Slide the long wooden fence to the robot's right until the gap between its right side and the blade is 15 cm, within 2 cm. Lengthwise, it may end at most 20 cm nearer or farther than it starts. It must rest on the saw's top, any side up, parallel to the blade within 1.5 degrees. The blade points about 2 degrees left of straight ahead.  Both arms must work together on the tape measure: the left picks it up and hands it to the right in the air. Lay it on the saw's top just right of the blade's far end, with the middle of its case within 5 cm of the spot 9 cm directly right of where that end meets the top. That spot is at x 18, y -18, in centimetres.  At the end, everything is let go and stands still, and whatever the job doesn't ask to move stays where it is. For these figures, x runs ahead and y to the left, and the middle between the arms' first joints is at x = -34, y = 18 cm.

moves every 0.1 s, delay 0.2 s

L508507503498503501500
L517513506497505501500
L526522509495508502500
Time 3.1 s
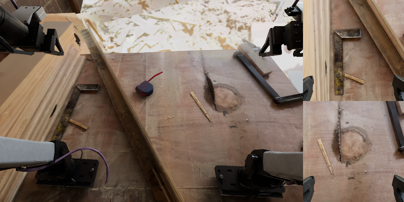C554 R591562339502588548600498499090 L415565346498588548600505497090

L531527512493509503500
L526524511494507503500
L525523512495507503500
L526524512495507503500
L530526512494508503500
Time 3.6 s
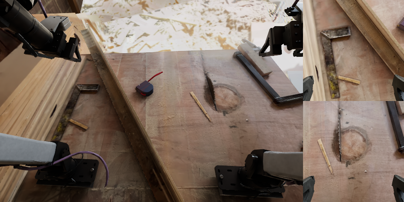C554 R591562339502588548600498499090 L426574349501591541598506483090

L532528513494509503500
L531528513494508504500
L530527512494508504500
L531527512494509504500
L531527512493509504500
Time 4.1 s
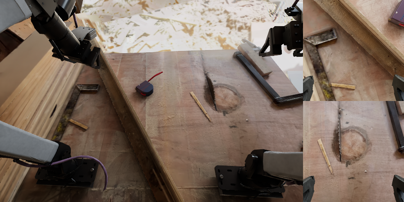C554 R591562339502588548600498499090 L441586355503595532594508467090

L531526512494509503500
L532524513494509503500
L533520515496510503500
L534518516496510503500
L534520515496510503500
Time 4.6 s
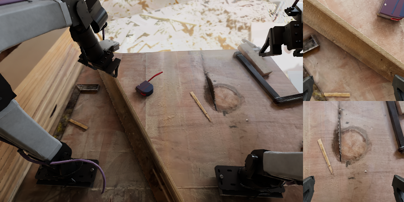C554 R591562339502588548600498499090 L454598360503598521588507454090

L534521514495511503500
L533521512495511503500
L534521512494511503500
L534522511494511503500
L534522511494511503500
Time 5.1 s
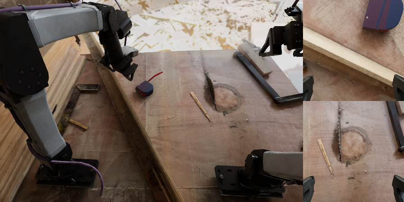C554 R591562339502588548600498499090 L467607366502599515582507443090

L531521506493510503500
L526518503493509503500
L521515500493508503500
L516512498493506503500
L511509496494505503500
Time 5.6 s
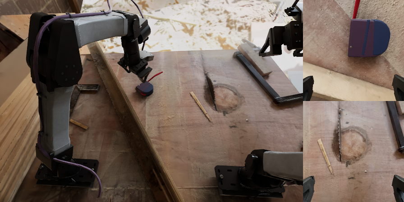C554 R591562339502588548600498499090 L480617373502599511574506434090

L509507494494504503500
L508506493494504503500
L508506494494504502500
L507507494494504502500
L506507493494503502500
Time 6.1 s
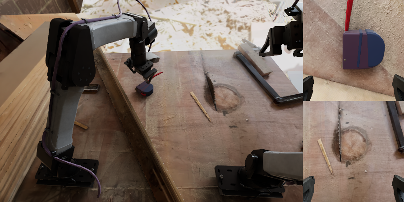C554 R591562339502588548600498499090 L485619375501600509572506431090

L507507493494503502500
L507506493495503502500
L505505491495503502500
L502503490495503502500
L500502491495502502500
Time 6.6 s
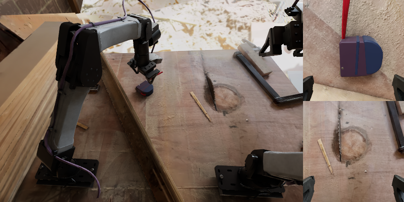C554 R591562339502588548600498499090 L487621375500600508570505429090

L500502492495502502500
L500502492496501501500
L500503492496501501500
L500502493497501501500
L500502495
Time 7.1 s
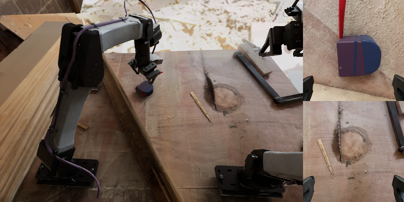C554 R591562339502588548600498499090 L487621374499600505570504428090

L500502498
hold
hold
hold
hold
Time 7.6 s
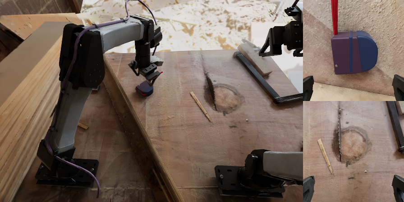C554 R591562339502588548600498499090 L487622373499600504569504428090

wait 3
L501507501
L503516500
L503527499500499500500
L502537497
L502538498
L503535500
L503528502
L503522502
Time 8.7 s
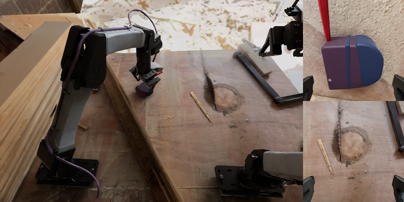C554 R591562339502588548600498499090 L487634372498600502569503428090

L503517501
L502513500
L501510498500499499493
L500509497500499500493
L499508496500499500460
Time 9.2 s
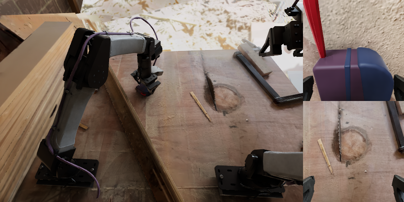C554 R591562339502588548600498499090 L488638373499600504569504428085

L499506497500499500460
L499505497500498500460
L499505497500498501460
L499505497500499501460
R494502501499500504500 L499494497501499497490
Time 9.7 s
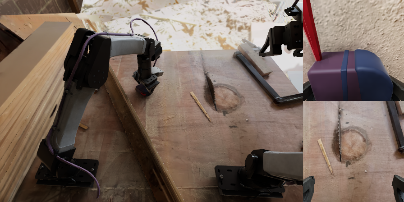C554 R591562339502588548600498499090 L488638373499600504569503428072

R487504502498500508500 L499484497502500494490
R478506504497499513500 L500469497504502489490
R470507504497499518500 L501455497505503485490
R472506502497499516500 L503452500506503485490
R468507502496499519500 L505442507510504480490
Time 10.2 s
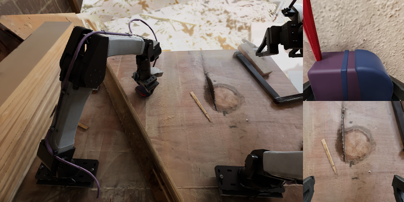C554 R587564340495588546600505500090 L488637370504600503568499427072

R462510502494499523500 L507437508512505477490
R468510501494499520500 L506448505510504481490
R465510502494499522500 L509451503511505479490
R462509502495499524500 L512455501511506476490
R455510504494498527500 L512457497512507473490
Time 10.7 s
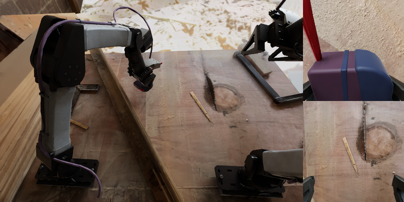C554 R577567342477588543597525500090 L489623370523597509565492424072

R453509507494498529500 L513454500514507470490
R452507509495499529500 L516451503517507468490
R452506509496499530500 L519449504518508467490
R452505509496499530500 L520449503518508466490
R452503510496499531500 L520447503518509466490
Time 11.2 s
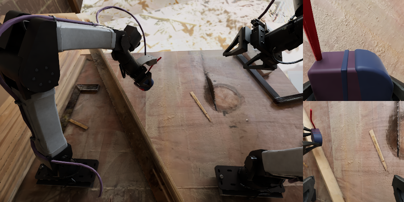C554 R562573343451580534585553498090 L490616365548587513557480420072

R453501511496499531500 L519446502519509466490
R453501511496499531500 L519444502520509466490
R453500512497499531500 L519442501520509465490
R454498512497499531500 L519441501520509465490
R454496513498498531500 L517439500520509464490
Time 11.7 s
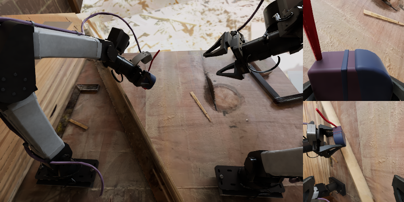C554 R545579345427562529563577492090 L494609362573566517545473415072

R455494513498498531500 L516438499520509464490
R456493513498498530500 L515436498521509465490
R460492513499498528500 L513436498521508467490
R470487512501498523500 L510438498520507472490
R475484511503498521500 L508440498520507475490
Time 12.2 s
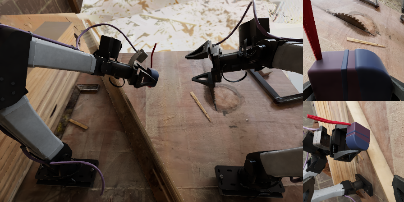C554 R529585347411538524535592483090 L499603360591537519531468410072

R478483510504498518500 L506444498519506478490
R479487506503498516500 L504450497518505480490
R482488504503498513500 L502457497515505483490
R487488503503498510500 L501463497514504486490
R489488502504498509500 L500468498512504488490
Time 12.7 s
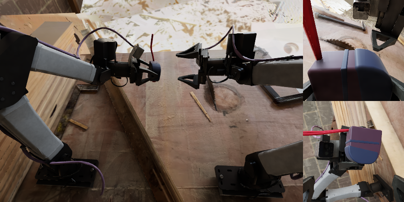C554 R521585350405521524517597481090 L502593359597516518522472407072

R490491501503498508500 L500473497511503489490
R489495500502498508500 L499475497511503489490
R489496500501498508500 L499475497511503489490
R491495500502498507500 L499475497511502491490
R494494499503499505500 L498476497511502492490
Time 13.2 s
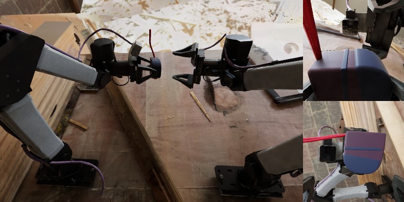C554 R517585351404512524508598480090 L503589358599506516517473405072

R497493499503499503500 L498478498510501494490
R498494498503499502500 L498481498509501495490
R498496498 L498483498508501496490
R498497498 L498484498508501496490
R498498498 L498485499508500496490
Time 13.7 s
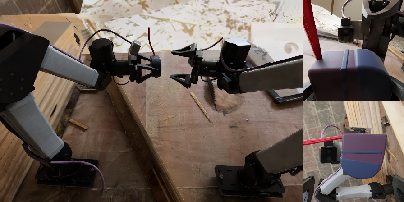C554 R516583351403509524505598482090 L503586358599502515515476404072

R499499498 L498487500507500497490
R499500499 L498490500505499498490
L498493501503499499490
L499495500
L499496500
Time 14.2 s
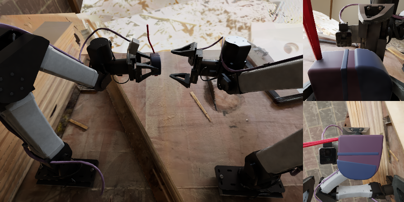C554 R515583351403508523504598483090 L503584358599499514514480403072

L499496500
L499497500
L500498501
hold
hold
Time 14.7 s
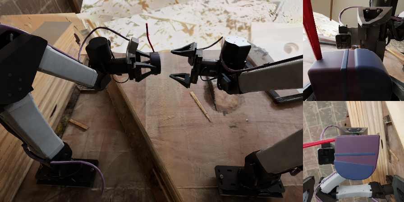C554 R515583351403508523504598483090 L502582358599498514514481403072

hold
R490502501
R480503502
R474503505
R476498511501503500500
R481492516503504501500
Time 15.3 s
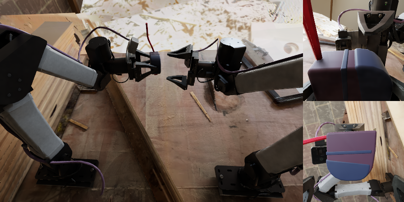C554 R510586348402510519506598480090 L502583358599498514514481403072

R487489516504505501500
R490491514504505501500
R492492512503504501500
R491491512503504501500
R491491511503503501500
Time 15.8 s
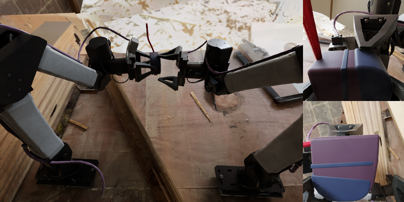C554 R504587350402510519506598480090 L502583358599499514514480403072

R493491511504503501500
R493492511503503501500
R493492511503503502500
R495491509503503502493
R497490509503503502493
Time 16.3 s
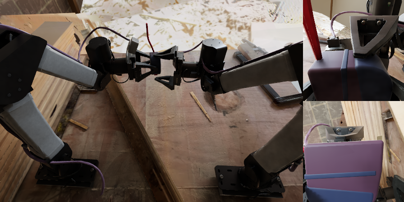C554 R500587351402510520506598480090 L502583358599499514514480403072

R499489509503503501495
R499491508503503501500
R500491507503503501500
R500492507503503501500
R500493506502502501460
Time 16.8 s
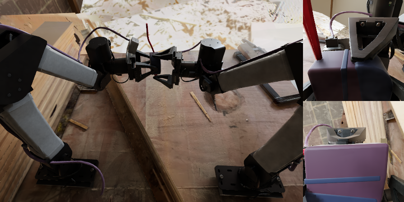C554 R500586352403510521506598481083 L502583358599499515514480403072

R500493505502501501460
R500497502501501500460
R500497502501501500460
R500497502501501500460
R500497502
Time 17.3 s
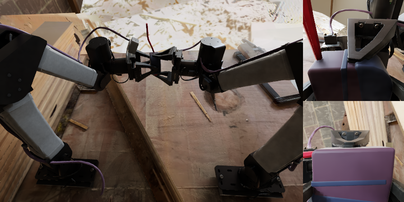C554 R500585353403509522505598482070 L502583358599499515514480403072

R500497502
R500497502
R500498501
R501498501
R501498501
R501498501
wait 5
L499500500500500500518
L499500500500500500518
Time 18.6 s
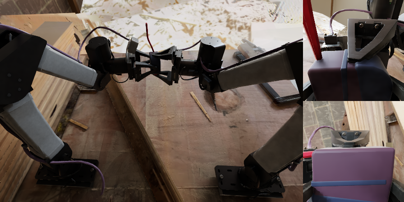C554 R499585353403509522505598483070 L502583358599499515514481403072

L498500499500500500517
R499498496 L497503498
R510498495501496501490 L488505497
R521498497501496500490 L479505496497501501500
R534500499501497497490 L468507496496499502500
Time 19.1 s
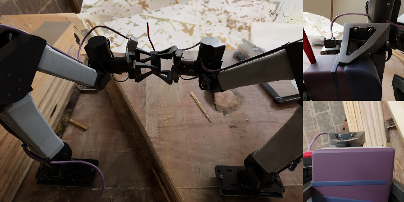C554 R501585355404510526505598481070 L501580359599497516515484402089

R542504501500497495490 L462513493493498503500
R535508497500496494490 L469516491492499504500
R532515497498495489490 L477520494488495505500
R531519499497496485490 L484524497485491507500
R530516500498496485490 L487527498483489507500
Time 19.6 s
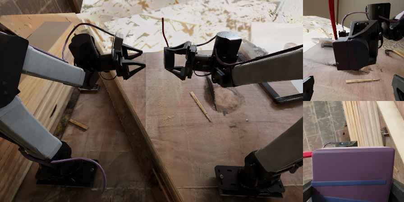C554 R515585359406515530509598481070 L490578360598496521520487403089

R533517502498497483490 L485530504481485508500
R533523501496497481490 L483534508480482509500
R526521498495496484490 L485534507481484508500
R528526500494498482490 L484534507480483509500
R531532501492499481490 L483536507479481509500
